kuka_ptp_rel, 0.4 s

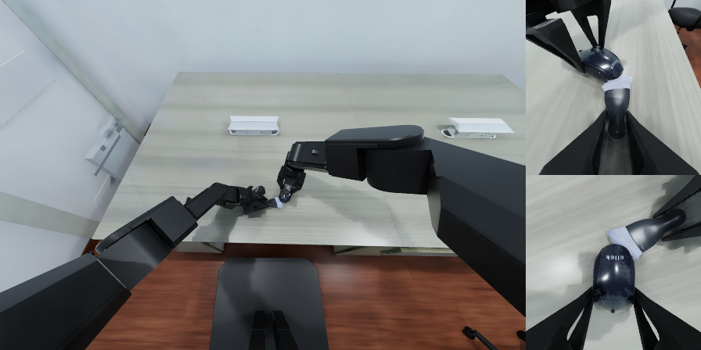R joints -56 6 108 -44 45 47 -40, 534 -78 30, -23 9 -97, 36 93 0, 54. L joints 24 -16 -49 51 -4 -47 9, 472 20 18, 8 -80 -59, -99 -11 1, 29. Torso joints 0. Base. Camera 219 27 679, 51 0 -86, 0 -100 0

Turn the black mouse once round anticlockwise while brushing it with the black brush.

R: PTP_REL {A1 -1.33, A2 -4.97, A3 10.73, A4 5.66, A5 8.86, A6 -13.08, A7 -10.42}
R: GRIP(39.9)
L: PTP_REL {A1 -0.79, A2 0.36, A3 0.82, A4 0.64, A5 0.67, A6 0.76, A7 -1.81}
L: GRIP(0.0)
